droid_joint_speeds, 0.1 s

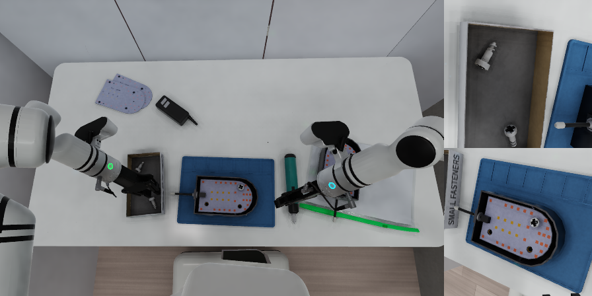R joints 48 62 -145 -97 113 56 18, 231 -123 163, -18 46 -87, 24 -83 -50, 22. L joints -91 -85 75 -71 117 64 -130, 258 209 104, -20 -43 -88, 21 -90 38, 23. Camera 157 -2 852, 28 4 -96, 2 -100 -3

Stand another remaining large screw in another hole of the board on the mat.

[0.00, 0.00, 0.00, 0.00, 0.00, 0.00, 0.00, 0.64, 0.13, -0.14, 0.21, 0.47, 0.15, 0.28, -0.73, 0.63]
